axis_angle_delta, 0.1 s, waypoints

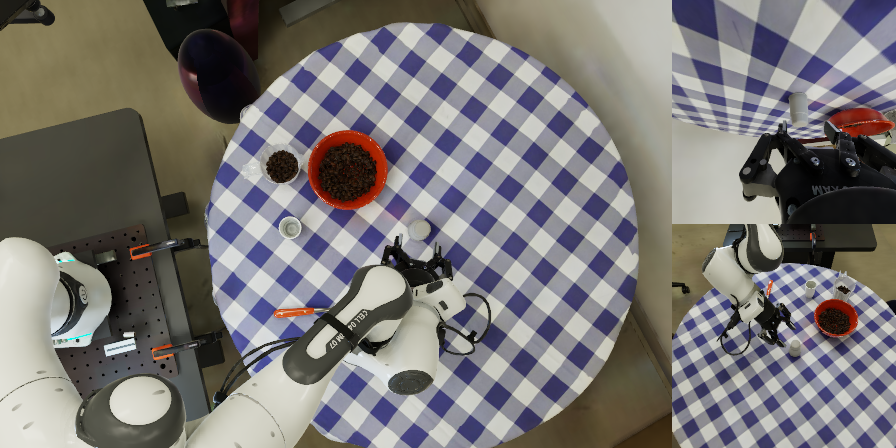R 679 -55 84, 30 60 -74, -89 46 1, 67. Camera 512 -52 1332, 1 6 -100, 97 -25 0

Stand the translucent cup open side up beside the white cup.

position: 1.4 1.7 -3.8; rotation: -0.46 -0.19 -0.87 0.7; gripper: 6.0
